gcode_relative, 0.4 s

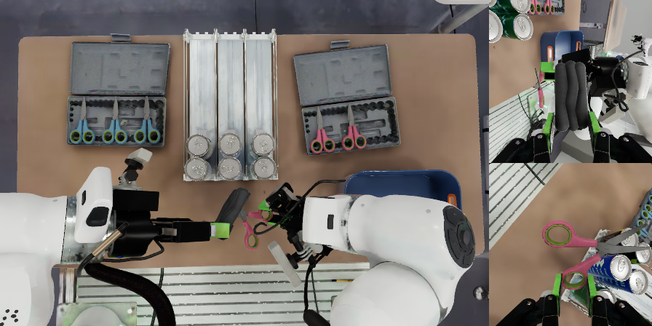R 371 -67 198, 0 57 -82, 80 50 34, 34. L 358 35 318, -9 -87 -48, 7 -49 87, 43. Camera 442 1 856, 5 -3 -100, -1 -100 3

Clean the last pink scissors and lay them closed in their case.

T1 G91 G1 X0.0 Y0.1 Z0.2 A0.0 B0.0 C0.0 S0.3
T2 G91 G1 X-13.3 Y-15.1 Z-24.6 A3.0 B-6.2 C-4.0 S2.5
